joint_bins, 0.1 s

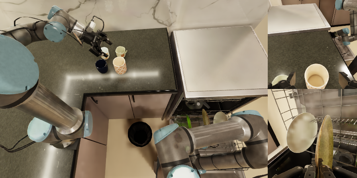R joints 21 12 110 -254 -69 -69, 429 -572 492, 63 -34 -69, -12 84 -53, 7. L joints -73 -93 -117 -76 48 -67, 502 205 1045, 11 -69 -72, -99 -16 0, 88. Camera 33 -155 1662, 40 21 -89, 33 -94 -7

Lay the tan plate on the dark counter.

122 118 133 139 134 139 0 128 128 128 128 128 128 255
